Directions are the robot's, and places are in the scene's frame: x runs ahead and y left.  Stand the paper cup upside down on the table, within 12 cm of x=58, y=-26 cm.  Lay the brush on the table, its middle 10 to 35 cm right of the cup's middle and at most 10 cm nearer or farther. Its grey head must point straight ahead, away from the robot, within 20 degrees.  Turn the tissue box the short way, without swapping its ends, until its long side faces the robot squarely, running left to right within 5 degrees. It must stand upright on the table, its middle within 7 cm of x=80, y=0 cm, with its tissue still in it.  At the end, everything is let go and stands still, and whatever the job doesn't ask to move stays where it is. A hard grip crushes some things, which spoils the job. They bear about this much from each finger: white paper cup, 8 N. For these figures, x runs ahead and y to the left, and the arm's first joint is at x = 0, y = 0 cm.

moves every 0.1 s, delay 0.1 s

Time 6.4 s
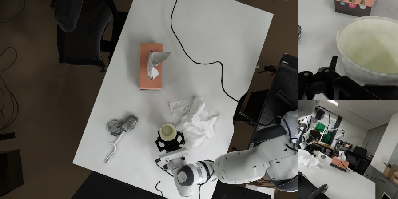C587 R523804226473542587595500530089e609687210

R503499499
R502499499
R501498499
R501497500
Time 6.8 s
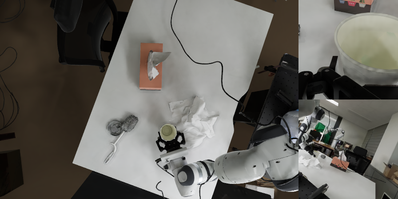C587 R524804226472542586595500530089e609687210

R501497501
R501497501
R500497501
R500497500
R500497500
R501497500
R501498500
hold
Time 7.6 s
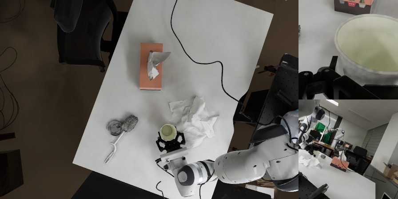C587 R524804226472542586595500530089e609686210

hold
hold
hold
R500500500500501500492
R500500500500501500492
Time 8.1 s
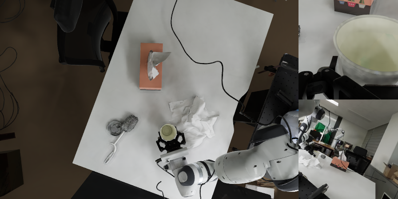C587 R524804226472542586595500531087e609686210

R500500500500501500494
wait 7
R499500501
R499499502
R498496506
R498494509
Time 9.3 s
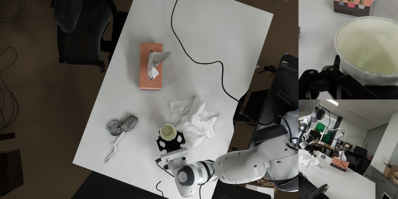C587 R524803226473542587595501530080e609686211

R497492511
R497491513
R497489512498499498500
R498487512497498497500
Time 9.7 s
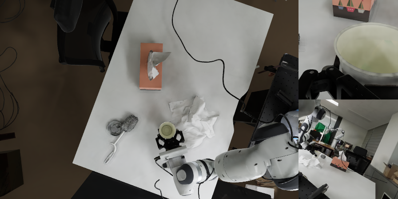C587 R523801229474542587596502528080e609684212

R500484510492498495500
R501481508488497494500
R503481506487497494500
R504481504488497494500
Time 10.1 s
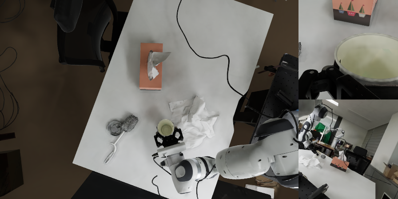C587 R521797232475547584596502527080e610680216

R507488502492497495500
R508495499495497496500
R508502497497497496500
R507505496498497496500
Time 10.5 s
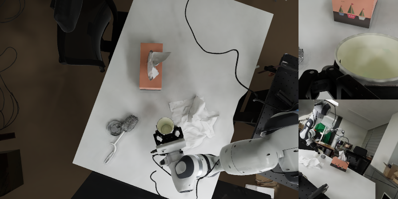C587 R521792233476554581596502527080e612673220

R505505497498497497500
R503502499499498498500
hold
R499498502
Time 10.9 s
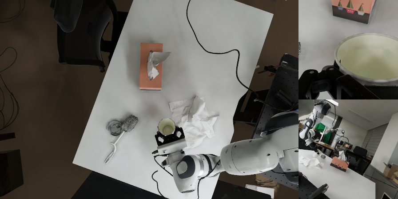C587 R522793232476555580596500529080e612672220

R499498502
hold
hold
hold
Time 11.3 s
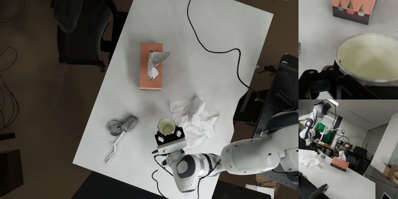C587 R522793233476556579596500530080e612671221

hold
R504497508499503500500
R508492517499506500500
R514487529499510501500
R518483537499513501500
R522481541499514501500
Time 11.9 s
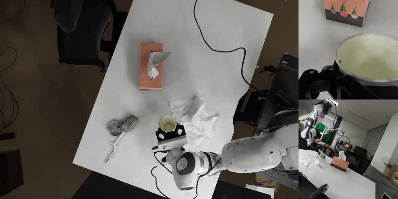C587 R524791238481557580597500523080e613670222

R518484531499511501500
R519486531500511501500
R520488532500512501500
R523489537500514501500
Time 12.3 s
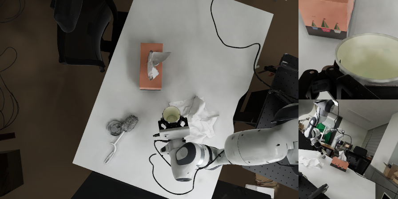C587 R529787249491559580599500511080e615665227

R518491530500511502500
R519492532501512502500
R521493533500513502500
R523494537500515502500
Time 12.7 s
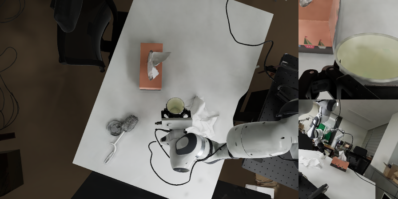C587 R535785259500560580600499500080e617663231

R519495529501512502500
R520496531501512502500
R522498531501513502500
R525499535500515502500
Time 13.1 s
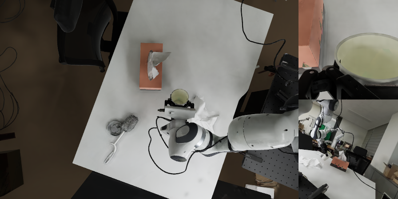C587 R540784270510561579599500488080e618661235

R520499528500512502500
R521500528500512502500
R524502528500513502500
R527504531500514502500
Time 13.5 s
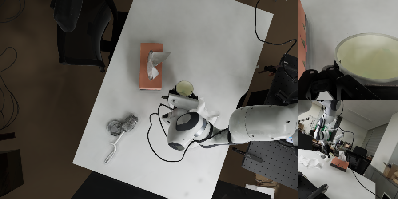C587 R547784280520562576597499475080e619660239

R521503525500511502500
R524506523500512502500
R528508522500513502500
R533511523500515502500
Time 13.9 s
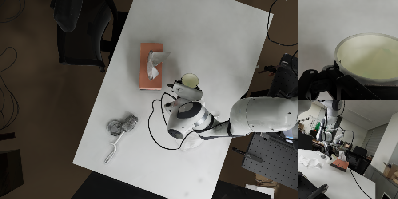C587 R555786289529562573593499463080e620660243

R525509518500511502500
R528511512500511502500
R533513507500512502500
R540515504500514502500
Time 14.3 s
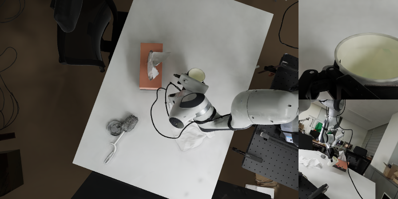C587 R564789295538563568588498452080e620660246

R530511502501510502500
R531512503498509504500
R534512502496508506500
R532510502496507506500
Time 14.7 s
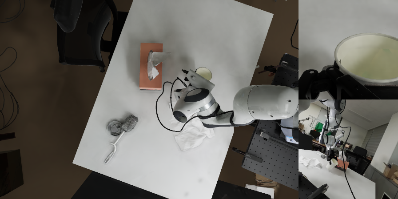C587 R574794297544565562582498443080e622659249

R532509513492505508500
R530509521488503511500
R524506520490502510500
R525506524488500510500
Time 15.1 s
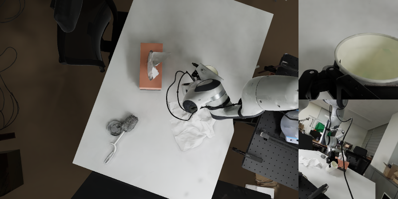C587 R583798301542574553579499439080e627655254

R523507524487499511500
R520510523487498511500
R520512522488497510500
R516514519489497508500
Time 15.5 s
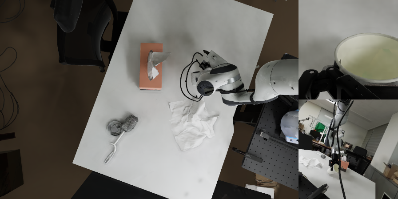C587 R590802308533585540577500437080e634651261

R513515516490497508500
R509517514490497508500
R507519512490497508500
R506522511490497507500
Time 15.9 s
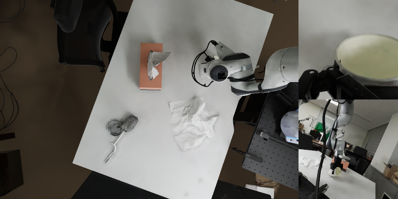C587 R595805314524592531578501437080e640650268

R505524509489498507500
R503523505491498505500
R500521502492498504500
R496517498495498502500
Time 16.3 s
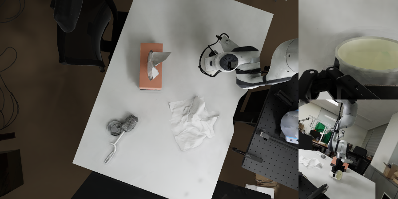C587 R598809318516596523578502437080e643651273

R494513496496498501500
R493510496498498500500
R493509497
R494509498498498499508
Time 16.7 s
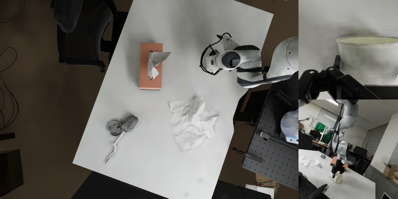C587 R599811318514597520578502438080e644652275

R495509498498498499508
R495508499499499499506
R496506502
R498504503
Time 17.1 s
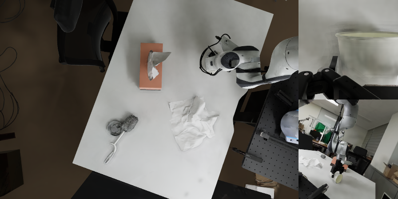C587 R598812316514597519579501439089e644653276

R499502503
R501500503
R501499502
R501498500
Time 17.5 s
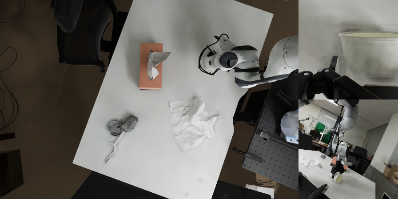C587 R597813317515597519579500439089e643655277

R501498500
R499496496502499498500
R496493493505500496500
R489487485511500492500
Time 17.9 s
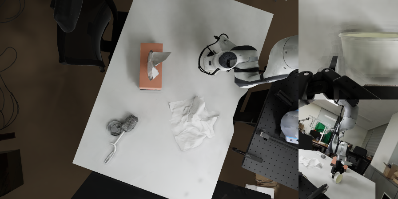C587 R597813317516597519579499439089e642655276

R483480479517500489500
R478473475521500486500
R476469474524500485500
R479470480522500488500
